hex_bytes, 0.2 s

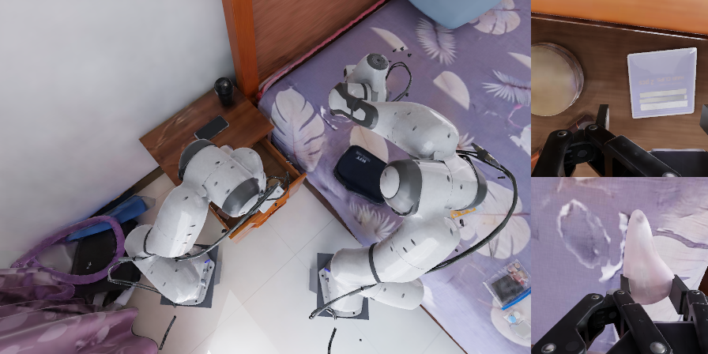R 315 994 635, -9 99 13, -69 3 -72, 44. L -31 1281 319, -1 100 0, -68 0 -73, 89. Camera 1163, 1 95 31, 100 -1 0

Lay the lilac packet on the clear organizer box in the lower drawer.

800800800800800800F3B81E843807802800786000
